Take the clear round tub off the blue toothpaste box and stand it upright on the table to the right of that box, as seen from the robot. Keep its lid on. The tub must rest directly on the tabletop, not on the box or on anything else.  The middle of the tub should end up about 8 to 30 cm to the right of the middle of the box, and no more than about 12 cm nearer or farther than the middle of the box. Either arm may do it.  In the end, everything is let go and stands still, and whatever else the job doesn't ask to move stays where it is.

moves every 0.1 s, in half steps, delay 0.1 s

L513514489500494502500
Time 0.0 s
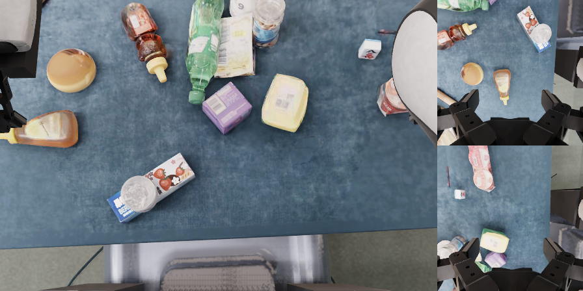C575 R561635303498600501498501400085e560551183 L436637302502600501502501400085e434552183

L525530477498486504500
L550558457497476510500
L565574445497468512500
L571584440497466514500
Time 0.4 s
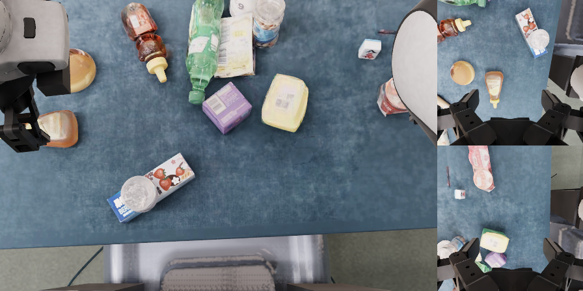C575 R561635303498600501498501400085e560551183 L443644296498600498515499401085e436553181

L567582443497466512500
L561586449495466512500
L561592451495466512500
L552602459495468512500
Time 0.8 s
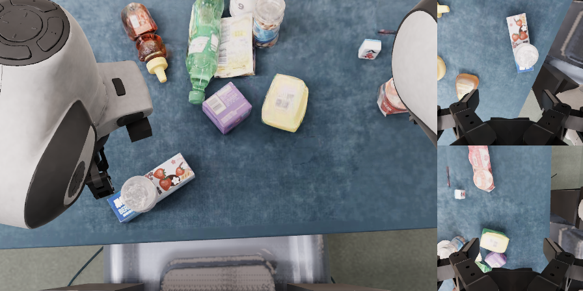C575 R561635303498600501498501400085e560551183 L456662284489599493540498408085e439554180

L546606466497468512500
L529590479498474508500
L518572491498484506500
L506544500500492502500
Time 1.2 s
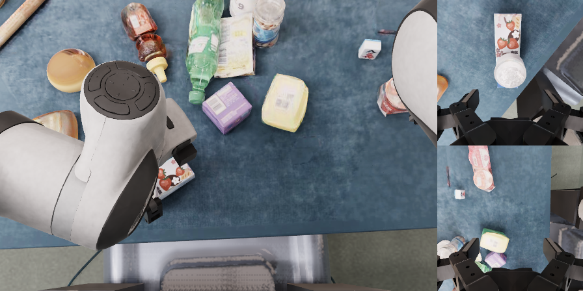C575 R561635303498600501498501400085e560551183 L463682277484598488558499418085e443548194

L502532500
L502514502
L498504502
hold
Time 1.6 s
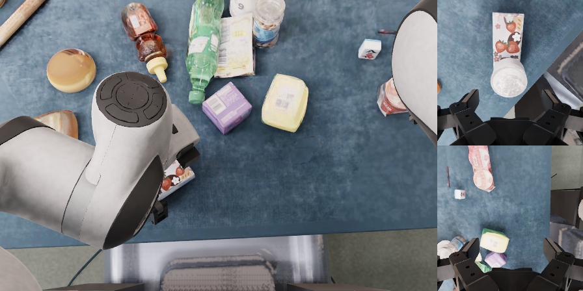C575 R561635303498600501498501400085e560551183 L464687277484598488559500420085e445546202

hold
hold
L498516500
L498530500
L498560500
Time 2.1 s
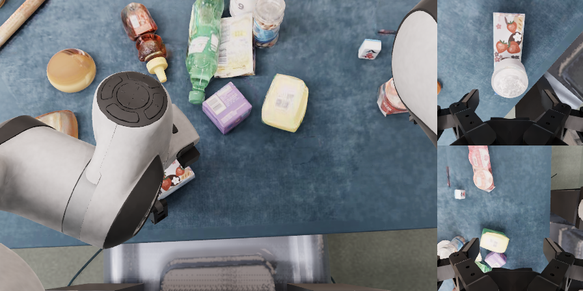C575 R561635303498600501498501400085e560551183 L464688277483598488559500420085e446546205

L498574502
L500562502
L502540504
L500514504502500502460
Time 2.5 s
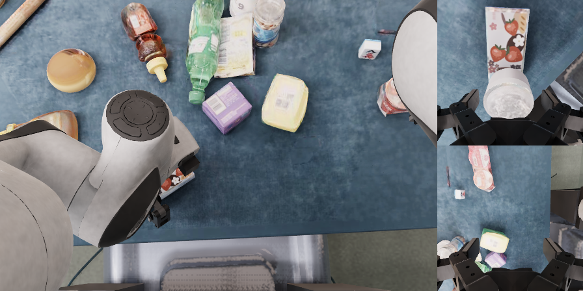C575 R561635303498600501498501400085e560551183 L463701277484598487560499420085e447545223

L502508500500500502460
L502506500500500500460
L502502502500500498460
L502502500500500498460
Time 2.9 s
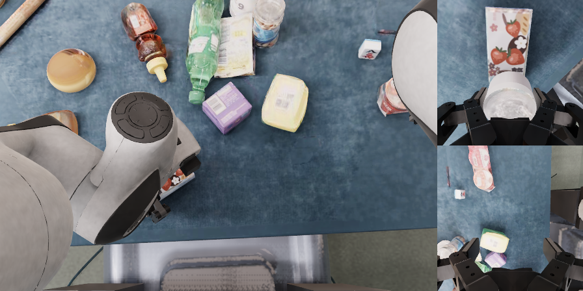C575 R561635303498600501498501400085e560551183 L463702277483598488559500420059e447545227

L500500498500500500460
L500500498500500500460
L500500498500500500460
L504484500
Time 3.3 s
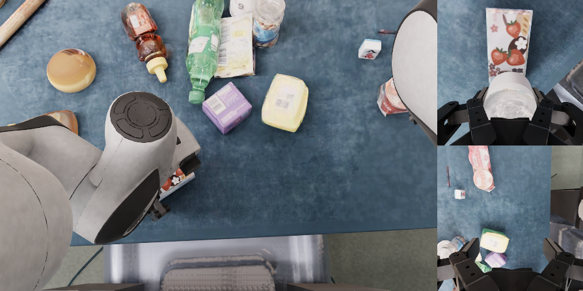C575 R561635303498600501498501400085e560551183 L463702277483598488559500420057e447545226

L506466500
L548452505
L588450509
L624474510
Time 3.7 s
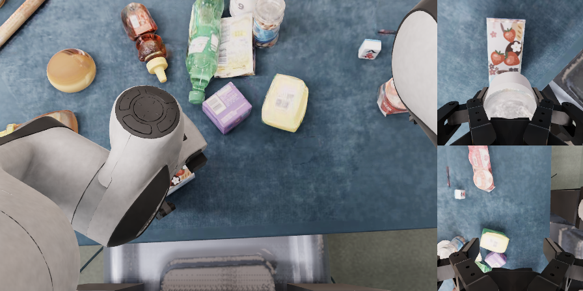C575 R561635303498600501498501400085e560551183 L469696278483598489559501419057e448545219

L624492512
L619506514
L619504518
L609524518
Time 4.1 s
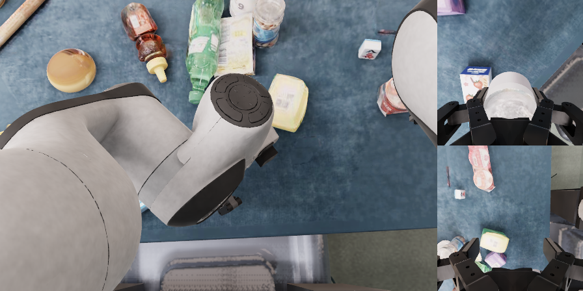C575 R561635303498600501498501400085e560551183 L495694280484598488559500419057e450547231

L601552513
L560568507
L523562511
L497534510
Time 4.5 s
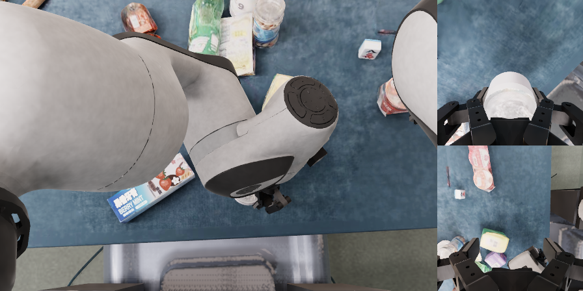C575 R561635303498600501498501400085e560551183 L511704281484598486559499420057e451554256

L500522504
L502512502
L502504506
L502500506
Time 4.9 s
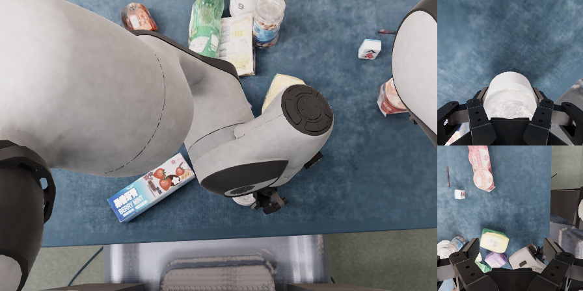C575 R561635303498600501498501400085e560551183 L511708281484598487559500420057e452557260

hold
hold
hold
hold
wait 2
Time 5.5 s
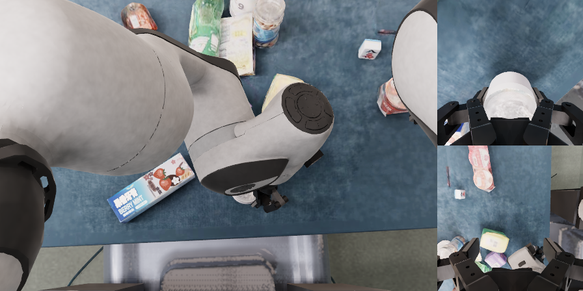C575 R561635303498600501498501400085e560551183 L511708282484598488559500420057e453557260

hold
L500508500
L500514500
L500518500
L502516502
L500510502
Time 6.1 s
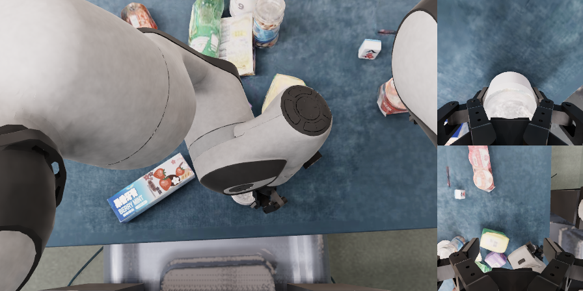C575 R561635303498600501498501400085e560551183 L511711282483598487559500420057e453559262

L502506500
hold
hold
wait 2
L500500498500500500528
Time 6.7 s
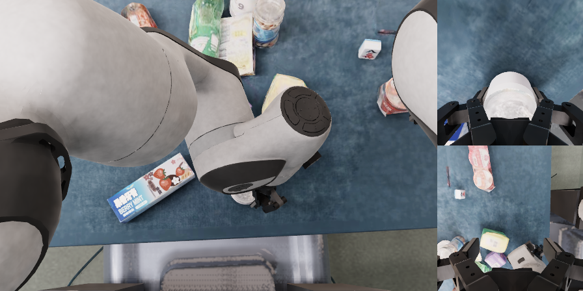C575 R561635303498600501498501400085e560551183 L511712282483598488559500420057e454559263

L500498498500500500528
L500496498500500500528
L500492500500500500521
L500472500500500500512
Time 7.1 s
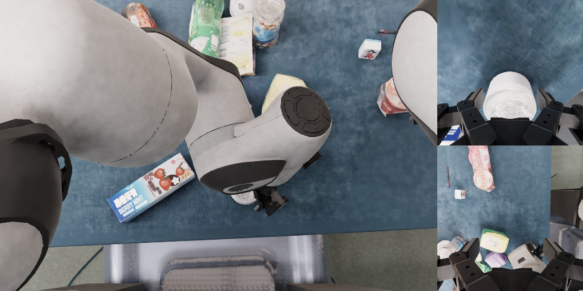C575 R561635303498600501498501400085e560551183 L511712282483598488559500420078e453559262

L500454498
L498428498
L496414496
L496420496
